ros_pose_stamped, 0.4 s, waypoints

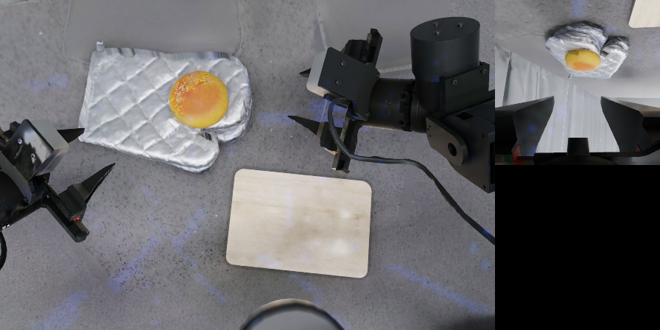R 408 -103 172, 46 68 -57, -86 50 -8, 57. L 402 174 180, 41 -73 -55, 88 47 4, 57. Camera 240 16 723, 18 -5 -98, -25 -97 0
right_pose: {position: {x: 0.4084, y: -0.1025, z: 0.1720}, orientation: {x: -0.457, y: 0.759, z: 0.197, w: 0.419}}
right_gripper: {position: 0.0573}
left_pose: {position: {x: 0.4024, y: 0.1745, z: 0.1799}, orientation: {x: 0.462, y: 0.750, z: -0.229, w: 0.414}}
left_gripper: {position: 0.0572}

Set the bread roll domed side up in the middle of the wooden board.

right_pose: {position: {x: 0.4679, y: -0.0333, z: 0.1080}, orientation: {x: -0.597, y: 0.681, z: 0.278, w: 0.322}}
right_gripper: {position: 0.0559}
left_pose: {position: {x: 0.4600, y: 0.1418, z: 0.1308}, orientation: {x: 0.604, y: 0.664, z: -0.296, w: 0.327}}
left_gripper: {position: 0.0558}
